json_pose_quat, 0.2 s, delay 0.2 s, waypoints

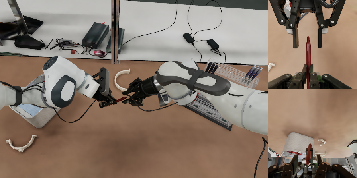R 494 -52 296, -2 77 -64, -100 -2 0, 44. L 492 -1 265, 1 -64 -77, -100 -3 0, 9. Camera -10 -6 1097, 57 -9 -82, -3 -100 9
{"right": {"position": [0.494, -0.052, 0.296], "rotation": [0.296, -0.648, 0.633, 0.303], "gripper": 0.044}, "left": {"position": [0.492, -0.001, 0.265], "rotation": [0.239, 0.674, -0.655, 0.243], "gripper": 0.009}}

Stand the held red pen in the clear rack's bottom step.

{"right": {"position": [0.492, -0.053, 0.297], "rotation": [0.295, -0.649, 0.632, 0.303]}, "left": {"position": [0.491, 0.000, 0.266], "rotation": [0.237, 0.675, -0.654, 0.245], "gripper": 0.000}}
